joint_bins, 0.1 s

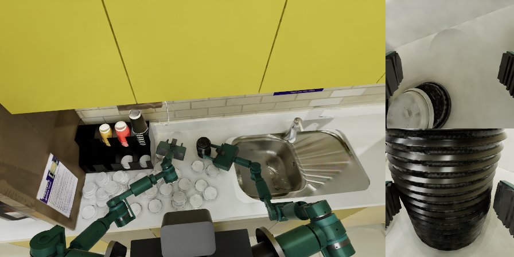R joints -78 87 106 -56 87 54 -105, 586 -144 51, 55 79 -26, 82 -57 0, 77. L joints 38 101 -33 -48 7 62 -53, 623 55 113, 76 -12 -64, -30 -94 -17, 80. Camera -96 -13 1300, 57 -3 -82, -9 -100 -2

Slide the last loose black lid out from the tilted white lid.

128 128 128 128 128 128 128 237 131 129 127 130 137 134 122 255
